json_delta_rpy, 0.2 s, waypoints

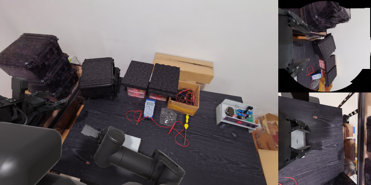R 267 30 48, 8 42 -91, 99 -11 4, 65. L 369 225 327, 81 -11 -58, -15 -99 -2, 108. Camera 89 -242 861, 58 13 -81, 21 -98 0

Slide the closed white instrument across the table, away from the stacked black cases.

{"right": {"position": {"x": -7.9, "y": -46.7, "z": -2.1}, "rotation": {"roll": -2.2, "pitch": -0.3, "yaw": -1.0}, "grip": 0.59}}
